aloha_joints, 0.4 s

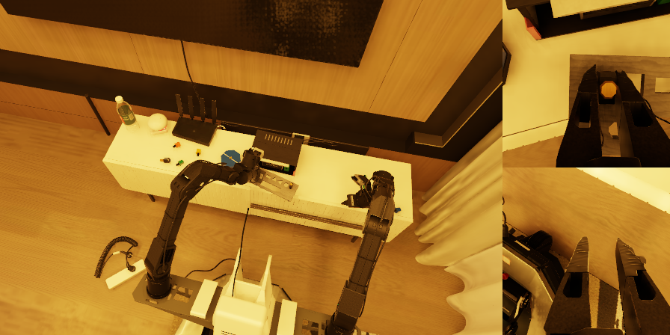R joints -11 111 -99 49 35 -28, 421 -306 100, 11 47 -88, 37 -84 -40, 17. L joints -36 110 -82 -7 23 -2, 484 82 109, 65 -19 -73, -26 -97 3, 10. Camera -202 -51 1320, 49 12 -86, 24 -97 1
[-0.630, 1.918, -1.424, -0.129, 0.402, -0.030, 0.10, -0.192, 1.929, -1.737, 0.861, 0.606, -0.487, 0.17]

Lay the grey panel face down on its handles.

[-0.607, 2.036, -1.645, 0.133, 0.516, -0.253, 0.00, -0.219, 1.927, -1.730, 0.815, 0.486, -0.742, 0.18]
